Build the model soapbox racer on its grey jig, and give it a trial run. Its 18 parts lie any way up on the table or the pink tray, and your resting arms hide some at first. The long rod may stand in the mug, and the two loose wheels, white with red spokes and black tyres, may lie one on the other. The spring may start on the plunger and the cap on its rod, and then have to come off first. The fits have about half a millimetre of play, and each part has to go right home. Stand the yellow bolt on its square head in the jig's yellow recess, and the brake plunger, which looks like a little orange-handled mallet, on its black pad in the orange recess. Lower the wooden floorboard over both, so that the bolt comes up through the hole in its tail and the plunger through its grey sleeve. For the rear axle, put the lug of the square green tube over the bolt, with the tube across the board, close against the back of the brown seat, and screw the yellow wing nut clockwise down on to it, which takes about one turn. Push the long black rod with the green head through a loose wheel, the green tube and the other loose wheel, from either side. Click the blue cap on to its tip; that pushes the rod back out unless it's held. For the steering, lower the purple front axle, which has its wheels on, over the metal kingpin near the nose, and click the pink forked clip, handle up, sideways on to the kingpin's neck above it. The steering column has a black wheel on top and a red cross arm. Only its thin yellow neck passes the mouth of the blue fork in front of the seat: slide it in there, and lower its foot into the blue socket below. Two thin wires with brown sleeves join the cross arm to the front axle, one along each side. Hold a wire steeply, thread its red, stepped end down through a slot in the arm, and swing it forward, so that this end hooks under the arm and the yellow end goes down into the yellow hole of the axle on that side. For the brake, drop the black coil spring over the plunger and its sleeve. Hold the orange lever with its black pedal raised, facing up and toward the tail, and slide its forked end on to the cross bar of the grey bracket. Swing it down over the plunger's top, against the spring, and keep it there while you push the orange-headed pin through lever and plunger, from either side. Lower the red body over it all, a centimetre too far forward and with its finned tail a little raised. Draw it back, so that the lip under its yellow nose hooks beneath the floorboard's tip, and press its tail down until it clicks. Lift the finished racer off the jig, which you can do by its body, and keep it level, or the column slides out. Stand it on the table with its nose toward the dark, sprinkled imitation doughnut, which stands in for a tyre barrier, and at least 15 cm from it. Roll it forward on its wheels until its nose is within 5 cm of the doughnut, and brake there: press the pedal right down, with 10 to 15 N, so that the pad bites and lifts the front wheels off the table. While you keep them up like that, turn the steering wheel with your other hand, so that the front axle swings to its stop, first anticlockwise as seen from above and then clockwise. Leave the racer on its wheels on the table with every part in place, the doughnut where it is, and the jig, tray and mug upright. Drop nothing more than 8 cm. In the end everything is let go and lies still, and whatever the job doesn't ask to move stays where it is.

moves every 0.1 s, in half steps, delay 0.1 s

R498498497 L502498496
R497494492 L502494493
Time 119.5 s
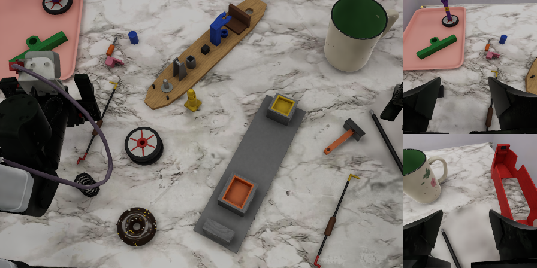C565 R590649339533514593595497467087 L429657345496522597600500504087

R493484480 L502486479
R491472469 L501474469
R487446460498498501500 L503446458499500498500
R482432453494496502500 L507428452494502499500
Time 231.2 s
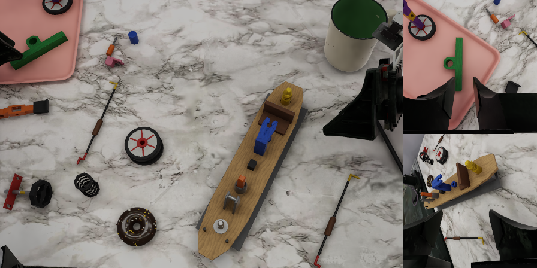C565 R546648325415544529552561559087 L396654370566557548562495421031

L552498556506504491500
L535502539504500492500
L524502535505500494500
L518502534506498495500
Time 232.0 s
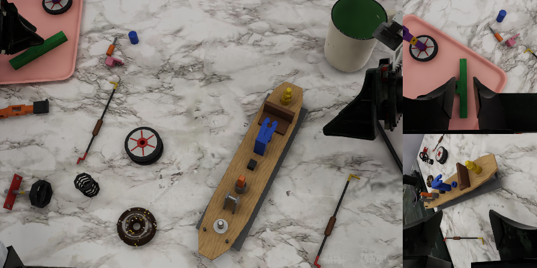C565 R546648325415544529552561559087 L404657379570553548559494420031

L515504524505500496500
L515506524505500496500
L516506521
L516500518506502498500
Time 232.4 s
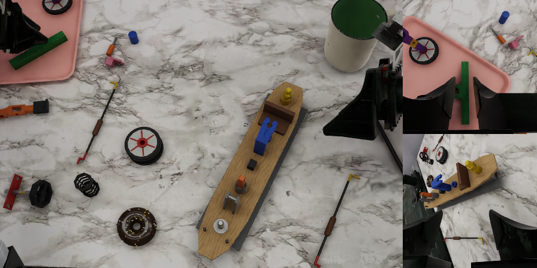C565 R546648325415544529552561559087 L405659381571552548559494420031

L514496515506502498500
L511492514506500498500
L510492513
L510492510
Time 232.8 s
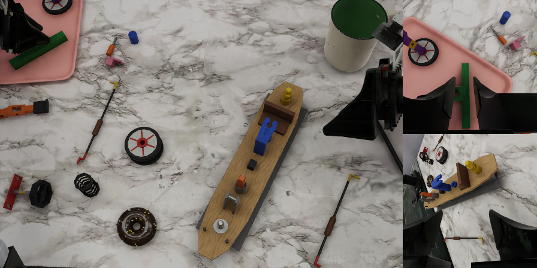C565 R546648325415544529552561559087 L405660382571551549559494420031

L512494509
L510496507
L508496504
L504498499
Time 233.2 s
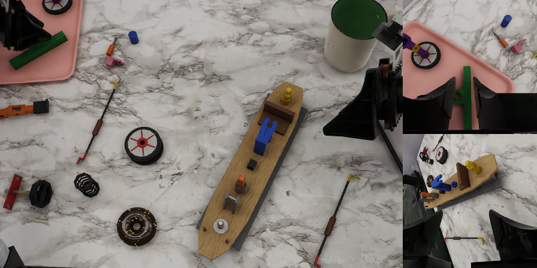C565 R546648325415544529552561559087 L406659383571550549559496419031

hold
L499502496
L499502496
L499502496
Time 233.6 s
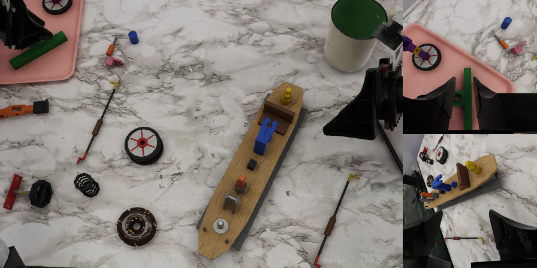C565 R546648325415544529552561559087 L407659384571550550559496420031

L499502496
L499502496
hold
hold
L497496500
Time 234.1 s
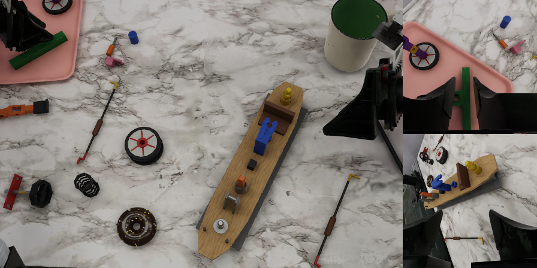C565 R546648325415544529552561559087 L407660383571550549559495420031

L497496500
L501500502
L504506502
L509516506
L512524509502500499500
L513520510
L514524512
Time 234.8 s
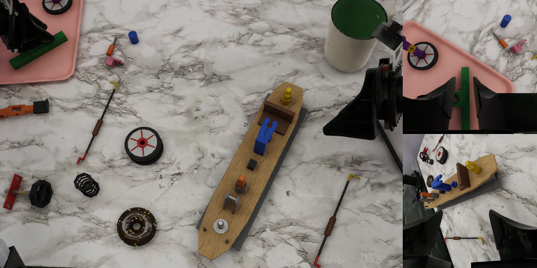C565 R546648325415544529552561559087 L407661383571550550559495420031

L513530510
L512532509
L510536507
L511540504
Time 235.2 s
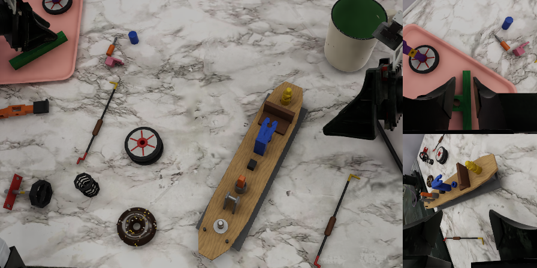C565 R546648325415544529552561559087 L408661385571549550559497419031

L511538504
L511538504
L511534504
L510534503
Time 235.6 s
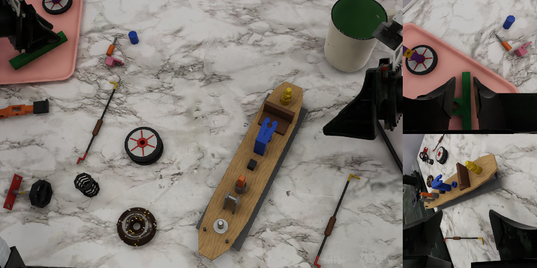C565 R546648325415544529552561559087 L409663385572548550559497419031

L507532502
L507532502
L506530501
L506528501
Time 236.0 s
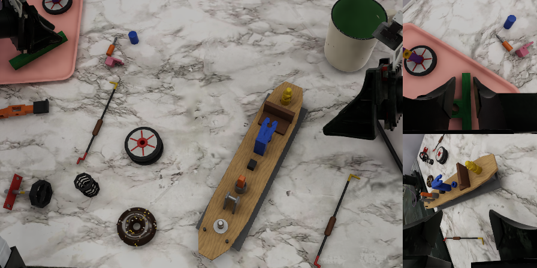C565 R546648325415544529552561559087 L410664385572548550559497419031

L506528501
L506526501
L504524499
L502516499
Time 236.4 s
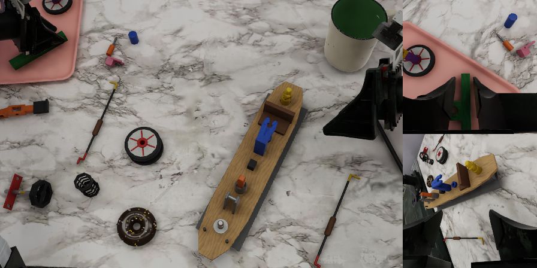C565 R546648325415544529552561559087 L410666385572548550559495419031

L498506501
L497500502
L496500501
L496500501
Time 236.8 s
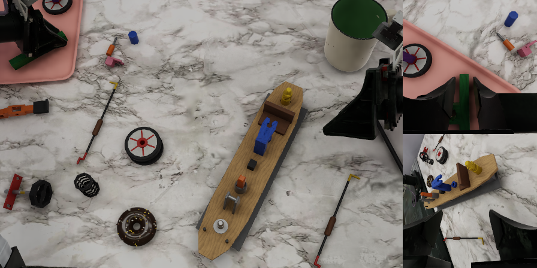C565 R546648325415544529552561559087 L411668385572548549559495419031

hold
hold
L497500500500500500476
L497500500500500500476
L497500500500500500483
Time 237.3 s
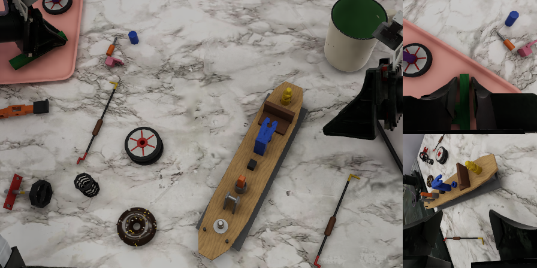C565 R546648325415544529552561559087 L411668385572549549559495419020

L497500500500500500492
L498500501500500500492
L497500500500500500492
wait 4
R495496504497500502483 L500492500
R489492506494500505483 L500486500
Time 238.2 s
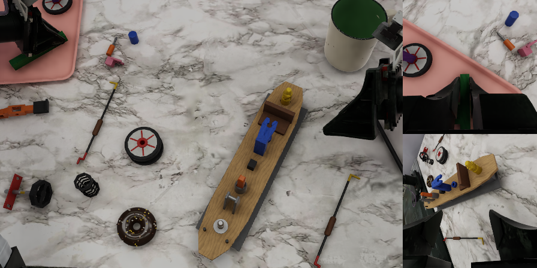C565 R546648325415544529552561559085 L411668385572549549559495419016

R476476518485504514470 L502470499
R462464526474506522482 L504452499
R443440543459512536470 L510428497
R422422559448512547482 L516404498
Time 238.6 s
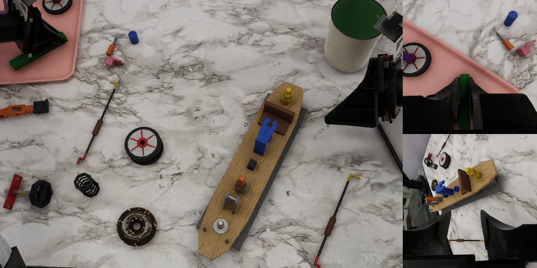C565 R545645328414541529550568554052 L411668385572549549559493419016

R406404571436516558483 L530374497
R400390580431518565494 L544344499510500503490
R405388580431520565500 L564316499512500503490
R407384583433520563500 L577304492511500502490
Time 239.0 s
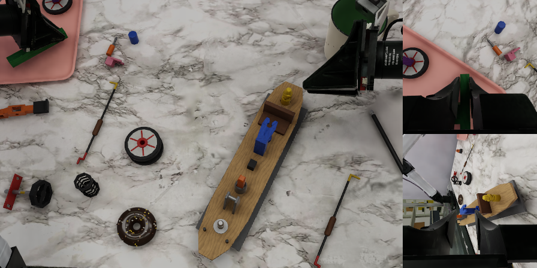C565 R533635337408528526535589530033 L414659383572550547559490420016

R407394573441516557500 L580310487508494497490
R406404561446514551500 L581320481504490489490
R410420543459512541500 L577350479498478474490
R417434530471512532500 L574376479493468460490
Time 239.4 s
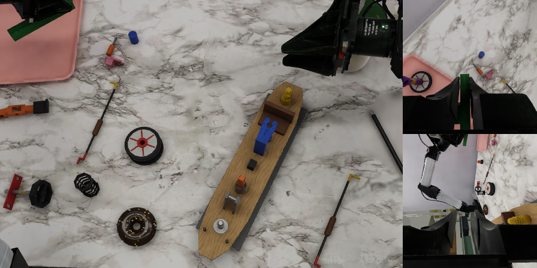C565 R523626345405515526517598505032 L427637381573548548559491420016

R440448523487512520500 L571414481488456441490
R461462522497514512500 L570436490486446428490
R478476521500514507500 L568440501488438418490
R484484519502512503500 L567426512495434414490
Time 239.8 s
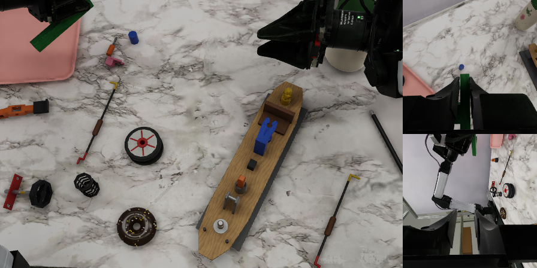C565 R514620346404508526507600494032 L439633373573539556568465436016

R486488515502510503500 L567408519501430412490
R488490514504510502500 L564394522507428410490
R487490512504508502500 L560386520508426408490
R487492512504508502500 L555386516507424407490
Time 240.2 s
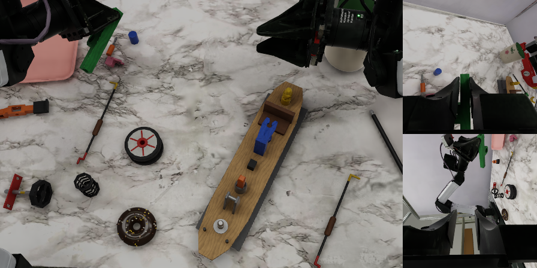C565 R514619347404508527506600493032 L454636370563525574566433466016

R488492511504508502500 L548388511506422402490
R494494509503506500500 L542392509506420402490
R500496507 L536396505505420401490
R502498503 L532400503504418402490
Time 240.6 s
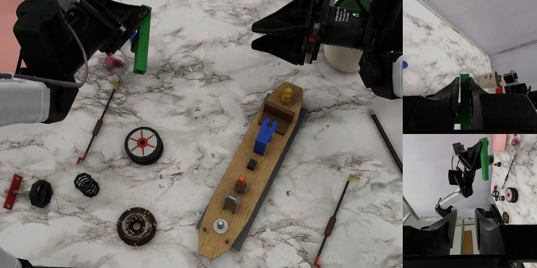C565 R512619348405507529506600495032 L470633369543514589545411493016

L537406499504424409490
L542418493503430418490
L553430487506444435490
L560436490509454448490
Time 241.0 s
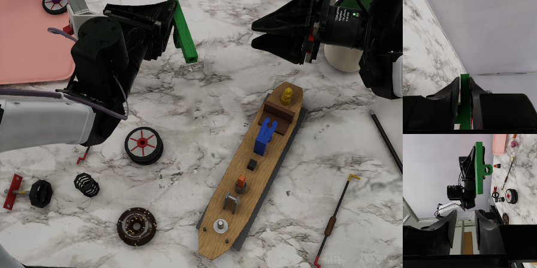C565 R512619349405507530506600495032 L485627367520510598512401508016

L556446495509464466490
L548460497508472477490
L526468498506478485490
L511468502506482488490
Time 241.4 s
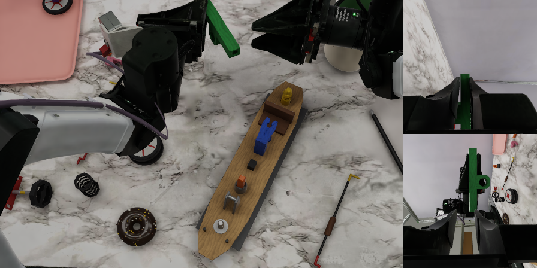C565 R512619349405507530506600495032 L498623365509507599498400507016

L499468506507486490490
L496466508508490491490
L498468507508492491490
L499468506508494491490
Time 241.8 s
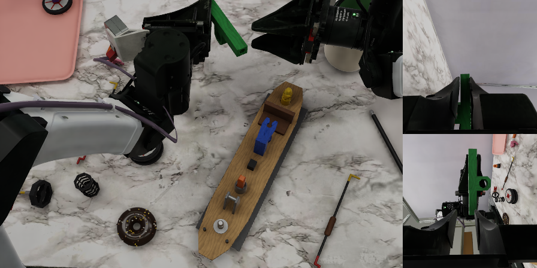C565 R512619349405507530506600494032 L499623365505507600497400507016

L499466506508494491490
L501464504508494491490
L501468504507496492490
L501476502505498494490
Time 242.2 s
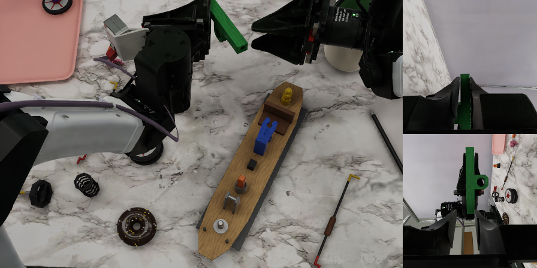C565 R512619349405507530506600494032 L499621366503506600496400506016

L500484500505498496490
L499486498
L500488497
L502490499
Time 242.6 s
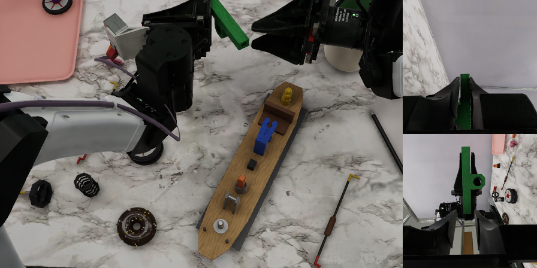C565 R512619349405507530506600494032 L499620366502505600494400505016

L500492500
L500494500
L500496500
hold
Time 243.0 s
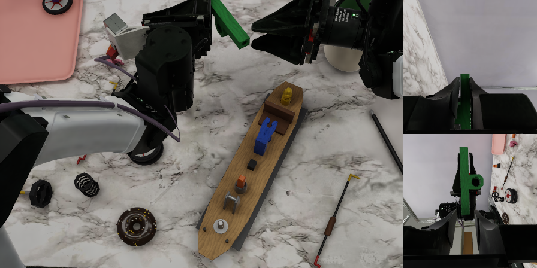C565 R512619349405507530506600494032 L499619366502504600493400504016

hold
hold
R494498499
R489500498502500499500
R479500498503502498500
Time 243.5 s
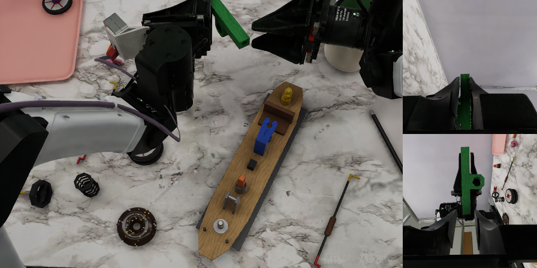C565 R512618349405507530506600495032 L499619366502504600493400504016

R470500497
R468500494
R468502494
R472504496
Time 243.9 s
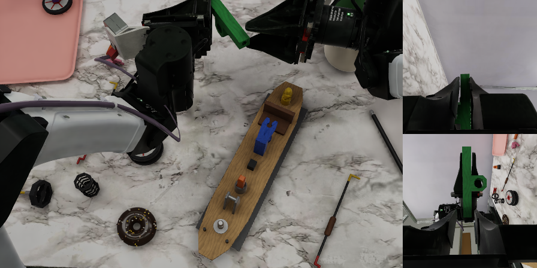C565 R510618348405507531507600496032 L499619366502504600493400504016

R474504499
R476504498
R476504498
R476506498
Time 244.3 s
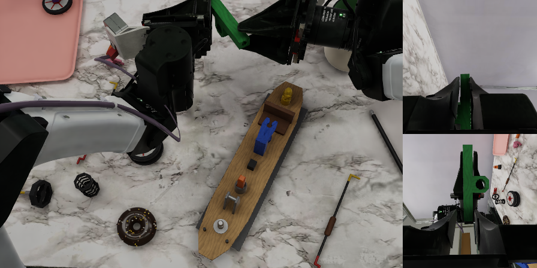C565 R507618348405507531507600497032 L499619366502504600494400504016

R479506498
R482508499
R486508498
R489510498
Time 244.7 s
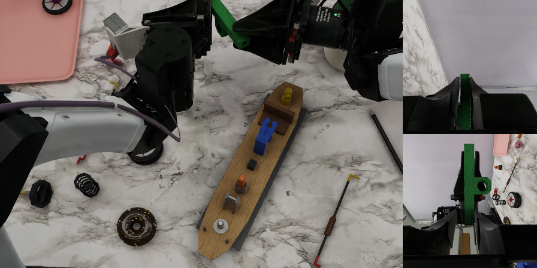C565 R505617348405507531507600498032 L499619366502504600494400504016

R490510497
R490510497
R490510497
R490510497
R494510499
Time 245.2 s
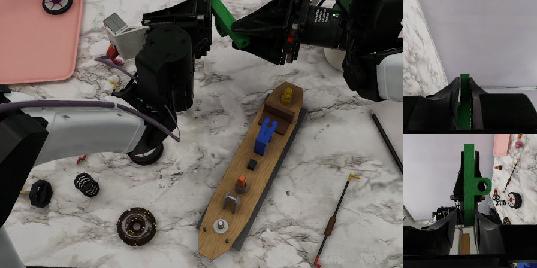C565 R504617348405507531507600498032 L499619366502504600494400504016

R498510501
R501508502
R501508502
R501508502
R501508502
R501508502
R501508502
R501508502
R501508502
R501506502
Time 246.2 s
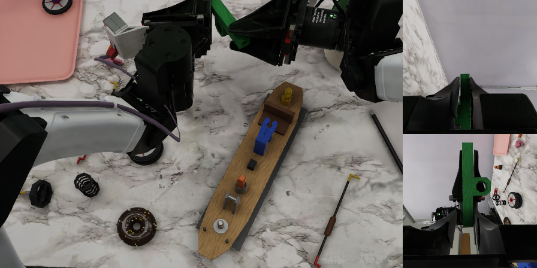C565 R504618347405508531507600497032 L499619366502504600493400504016

hold
hold
hold
R500500500500502500474
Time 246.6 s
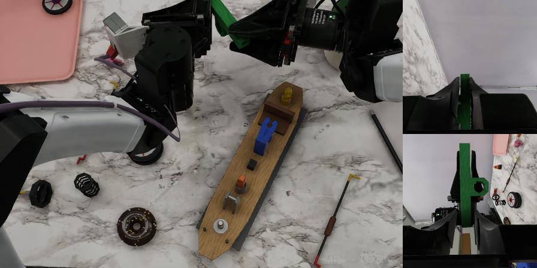C565 R504618348405508531507600497032 L499619366502504600493400504016

R500500500500502500474
R500500500500500500482
R502500499502500499491
R502500499502500499491
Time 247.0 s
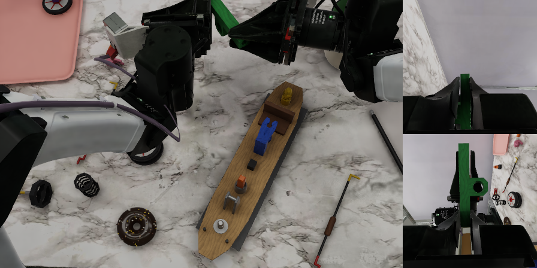C565 R504618348405508531507600496016 L499619366502503600493400503016

R500500500502500499491
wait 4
L500502500500500500514
L500502500500500500510
L500502500500500500509
R502496499
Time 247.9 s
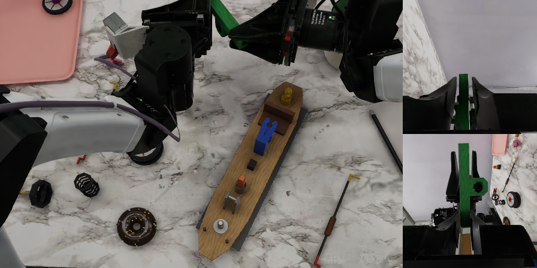C565 R504619348405509531508600496016 L499619366502503600493400504026

R502492499
R502492499
R500492500 L499502498
R502492499
R502492499 L495502486
R500492500 L489500476
R504494499504500499490 L483498455
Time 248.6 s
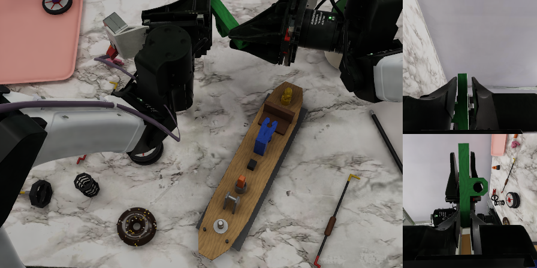C565 R504619348406509531508600496016 L499619366502503600493400504026

R509496498508498497490 L479494436
R518502494516496488490 L482484416499502498500
R522508486523490480490 L484476406
R535514476536484465490 L494480396488510501500
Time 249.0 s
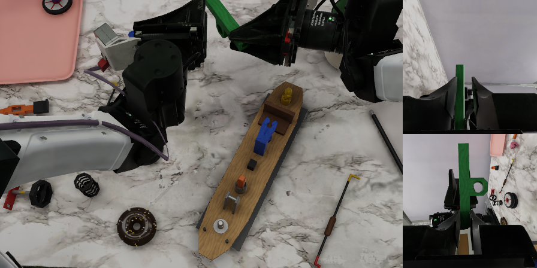C565 R504621348405511531511599499016 L497615357504503600493400503026

R543514470549478455490 L504496392478518504500
R553520460561472444490 L521526389458536511500
R558534451567466437490 L536558388445550517500
R565552441567464429490 L553594387430568523500
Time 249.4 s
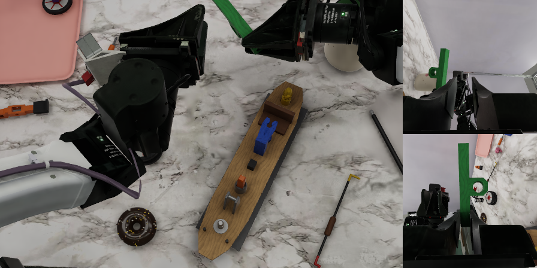C565 R510622346407523529530593523016 L497603341514505599489401506026

R570564437566462425490 L566618385418580527500
R573568435568462421490 L578622384415586527500
R575562436571462421490 L578610381415586524500
R575554441572462423490 L574608399424574519500
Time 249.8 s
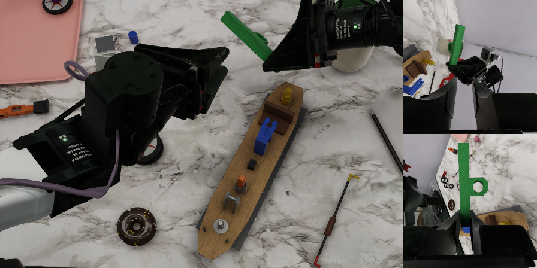C565 R519630340414544526551565557016 L504609325544534583506407535026

R573552445571464424490 L572610416432564516500
R569560445558468431490 L566616445448546514500
R557566447547472437490 L557608467463532511500
R543568457534476449490 L541576484478518507500
